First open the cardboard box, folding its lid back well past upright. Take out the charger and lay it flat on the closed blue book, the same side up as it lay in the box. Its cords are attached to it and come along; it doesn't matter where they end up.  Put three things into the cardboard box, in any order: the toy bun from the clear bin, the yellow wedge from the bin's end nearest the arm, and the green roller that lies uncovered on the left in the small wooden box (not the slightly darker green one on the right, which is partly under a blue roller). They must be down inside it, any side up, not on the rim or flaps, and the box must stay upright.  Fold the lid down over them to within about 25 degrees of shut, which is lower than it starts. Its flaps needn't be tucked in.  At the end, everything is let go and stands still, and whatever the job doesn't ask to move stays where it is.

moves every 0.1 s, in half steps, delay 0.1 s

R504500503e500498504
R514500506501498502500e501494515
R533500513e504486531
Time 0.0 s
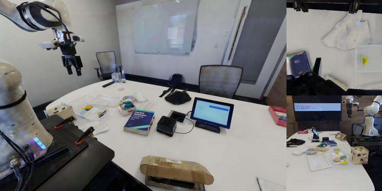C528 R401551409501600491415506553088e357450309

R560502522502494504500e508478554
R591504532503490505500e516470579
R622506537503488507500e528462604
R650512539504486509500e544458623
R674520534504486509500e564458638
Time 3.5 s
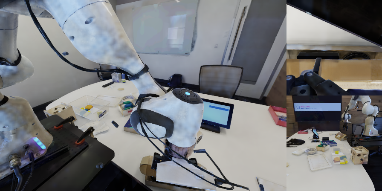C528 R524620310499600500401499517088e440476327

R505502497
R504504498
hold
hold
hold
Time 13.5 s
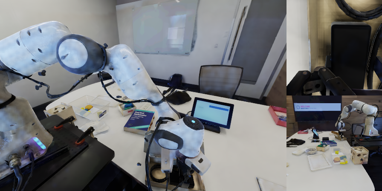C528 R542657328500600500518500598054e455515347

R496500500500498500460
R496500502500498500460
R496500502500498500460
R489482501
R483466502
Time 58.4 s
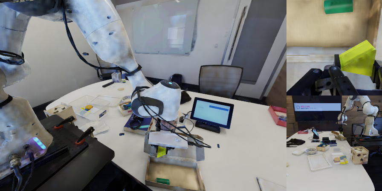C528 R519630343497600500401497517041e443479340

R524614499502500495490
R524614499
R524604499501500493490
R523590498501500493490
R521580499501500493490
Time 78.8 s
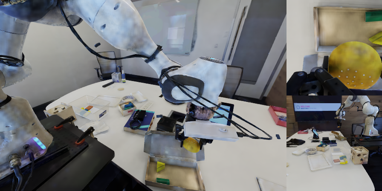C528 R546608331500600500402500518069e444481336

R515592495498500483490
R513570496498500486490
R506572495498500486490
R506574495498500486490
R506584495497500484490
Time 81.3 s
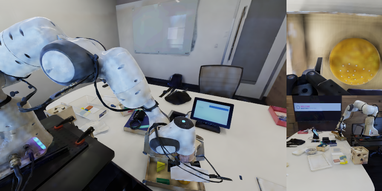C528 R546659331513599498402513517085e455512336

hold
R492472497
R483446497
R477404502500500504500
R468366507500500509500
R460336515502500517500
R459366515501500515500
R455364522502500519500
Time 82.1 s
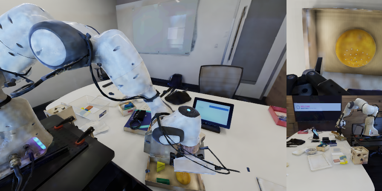C528 R547641332510600499402510517085e453502336

R455382522502500519500
R457392521502500519500
R463422516502500513500
R468452511502500508500
R469478508
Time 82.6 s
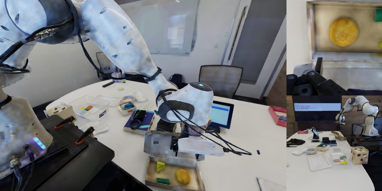C528 R545624334501600499402501517085e449490337

R472494507
R474496506
R478494506
R483490506
R489488505
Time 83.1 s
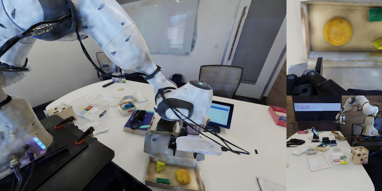C528 R542624335499600499401499517085e448488337

R495490504
R499494503
hold
R504504500
R504506500
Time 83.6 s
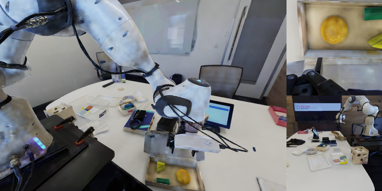C528 R541622335499600500401499517085e447486337

R506506499
R506506499
R506504499
R504504500
R504506500
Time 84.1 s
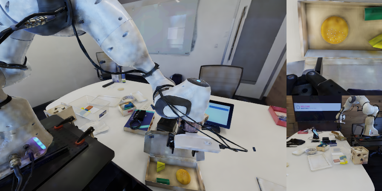C528 R541622335499600500401499517085e447486338

R504506500
R503506501
R498494528
R490482554
R489480556
R485470570
R481460576
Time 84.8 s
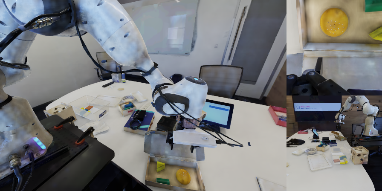C528 R541622343500600500401500517085e447485340

R477452582
R478458561
R479462563
R481466567
R484468578
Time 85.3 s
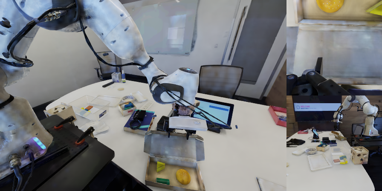C528 R540617357501600500402501517085e445483346

R485474561
R492480566
R499488567
R506492577
R507494561
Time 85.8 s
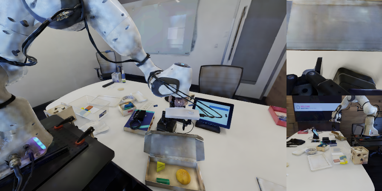C528 R539616371502600501402502518085e444483351

R514526547
R519556531
R522580523
R521598512
R520604504
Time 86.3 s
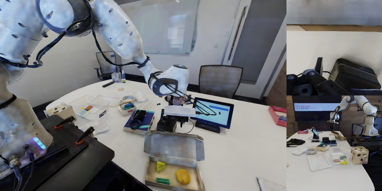C528 R540624378500600501402500518085e446489355

R521606499
R523576498
R520566486
R519560475
R504524462
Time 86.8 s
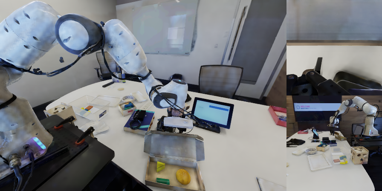C528 R539639378499600500402499518085e451499356

R492492455
R490462452
R487444451
R484434448498494501500
R482430444498492501500
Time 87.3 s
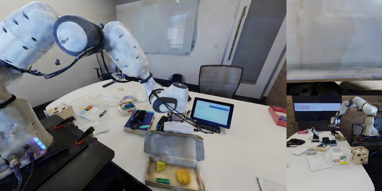C528 R540638371500600501402500520085e451498353

R479434442498492501500
R477438438498492501500
R475446434499492503500
R474450433499492503500
R478464431499494503500
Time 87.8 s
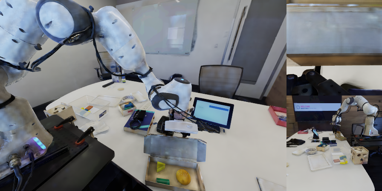C528 R539630362501600501402501520085e449491349

R480474430499494503500
R480486432499494503500
R480496432499492503500
R481504434498492501500
R484510434498492501500
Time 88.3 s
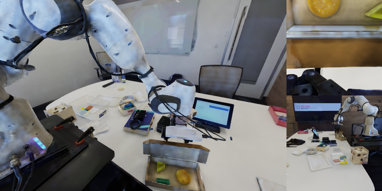C528 R537629351500600500402500520085e448488344

R485516436498492501500
R485520436498494501500
R488528439500494500500
R489536441500494500500
R491544444500492500500
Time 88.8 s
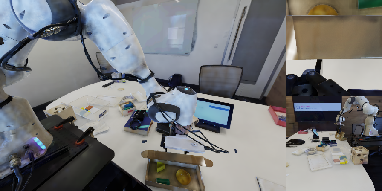C528 R535633340500600500402500520085e449490339

R494548450500492500500
R497550457500492500500
R500552462500492500500
R505550469500494500500
R510548475500494500500
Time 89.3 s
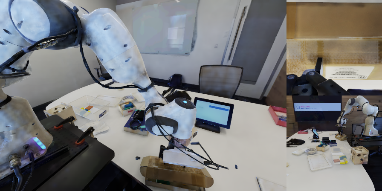C528 R532642333499600500402499520085e451494336

R514546478500494500500
R515546480499492498500
R509534482499492498500
R504522485499492498500
R498490487500494500500
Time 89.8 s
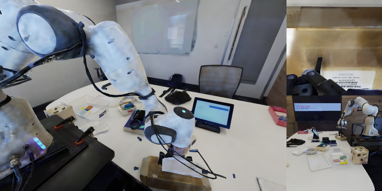C528 R532649331500600500402500520085e452498335

R494462487500494500500
R491422482500494500500
R487386477500492500500
R486354471501492502500
R483334468500492504500
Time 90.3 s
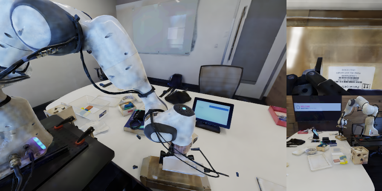C528 R534640329503600500402503520085e450493334

R477344471501494506500
R474360475501494506500
R470408483500494509500
R468448489500492509500
R470478492500492509500
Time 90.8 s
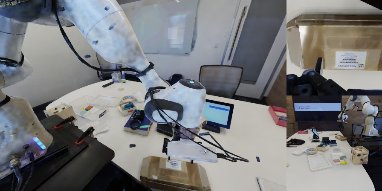C528 R535618326503600500402503520085e443479333

R472492493501492506500
R477494493501492506500
R481490493501494506500
R486488494500494504500
R491486495
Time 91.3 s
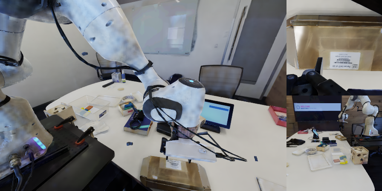C528 R532618325500600500402500518085e442478333

R495488498
R496494500
hold
hold
R501504502
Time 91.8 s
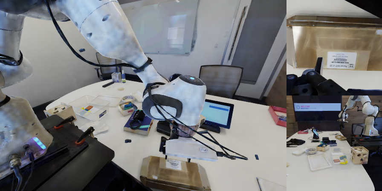C528 R531616325500600500401500517085e441476333

R503502501
R504502500
R504502500
R504502500
R504502500
R504502500
R504502500
R504502500
R504502500
R504502500
R504502500
R504502500
R504502500
R504502500
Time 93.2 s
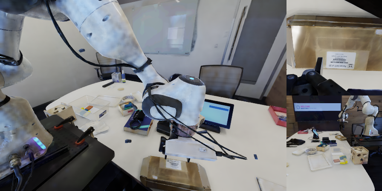C528 R531617325499600500401499517085e441476332

R504502498
R504502498
R504502498
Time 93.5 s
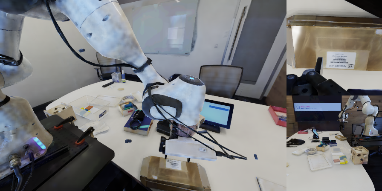C528 R531616325499600500401500517085e441476332

done
